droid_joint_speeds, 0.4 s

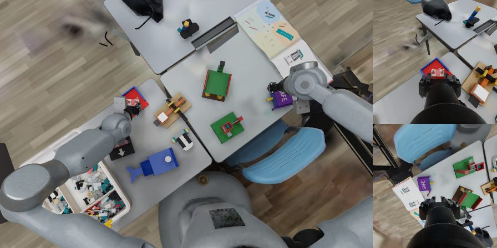R joints 47 31 -88 101 -34 43 -51, 515 -282 183, 26 1 -97, -7 100 -1, 23. L joints 143 37 -71 -95 -119 8 -24, 542 300 23, 49 -6 -87, -13 -99 0, 51. Camera 257 85 1165, 14 -2 -99, -10 -100 0

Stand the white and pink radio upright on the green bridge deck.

[0.89, 0.10, -1.17, -0.10, -0.49, 0.10, 1.05, 0.77, -0.26, -0.10, -0.03, -0.21, -0.08, 0.19, -0.14, 0.89]
